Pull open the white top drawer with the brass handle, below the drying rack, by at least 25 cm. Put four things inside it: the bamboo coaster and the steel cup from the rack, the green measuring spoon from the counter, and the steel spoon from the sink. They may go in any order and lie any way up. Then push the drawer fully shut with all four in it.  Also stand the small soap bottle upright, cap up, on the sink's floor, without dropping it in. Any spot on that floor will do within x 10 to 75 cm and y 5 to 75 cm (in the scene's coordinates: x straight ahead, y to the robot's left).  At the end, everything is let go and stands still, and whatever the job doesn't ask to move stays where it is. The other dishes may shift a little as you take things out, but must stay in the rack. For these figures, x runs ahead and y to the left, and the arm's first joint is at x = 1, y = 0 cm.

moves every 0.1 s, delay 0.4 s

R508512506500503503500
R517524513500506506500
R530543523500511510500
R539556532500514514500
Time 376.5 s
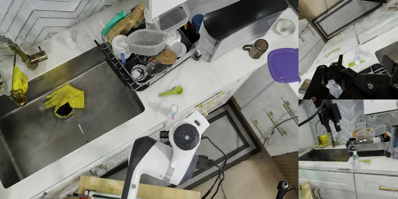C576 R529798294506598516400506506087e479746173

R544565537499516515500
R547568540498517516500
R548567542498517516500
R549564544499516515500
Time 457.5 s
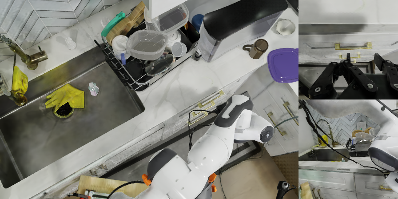C576 R588873340473581551588499548058e523754251

R498498492
R498499497
hold
hold
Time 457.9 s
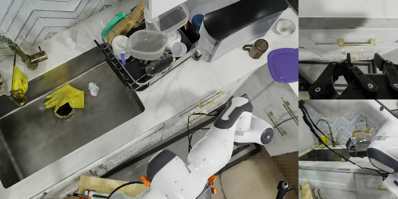C576 R587874336472583549587501550058e522753250

R502501502
R502501502
R502501502
R502501502
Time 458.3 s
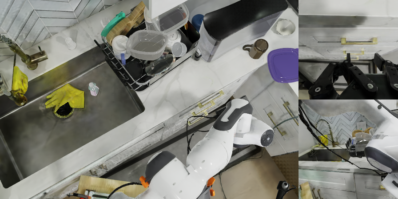C576 R586873334471583548586501551058e521752249

R502501502
R502501502
R502501502
R502501502
R502501502
R502501502
R502501502
R502501502
R501501502
R501501502
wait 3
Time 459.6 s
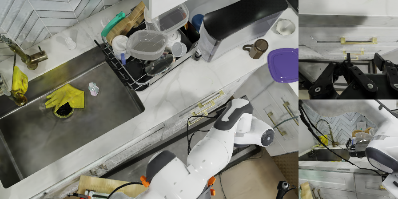C576 R586873334471583548586500551058e522752249

done
